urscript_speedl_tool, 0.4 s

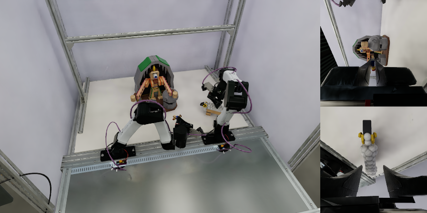R 376 889 968, -20 97 14, 41 -4 91, 65. L 114 886 830, 23 0 97, 2 100 -1, 11. Camera 999, 0 69 73, 100 0 0

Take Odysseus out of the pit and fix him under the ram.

speedl(in_tool([-0.004, 0.002, 0.024, 0.00, 0.00, 0.01]), a=5) # right
rq_move(56) # right
speedl(in_tool([-0.001, -0.001, -0.001, 0.00, 0.00, 0.00]), a=5) # left
rq_move(255) # left
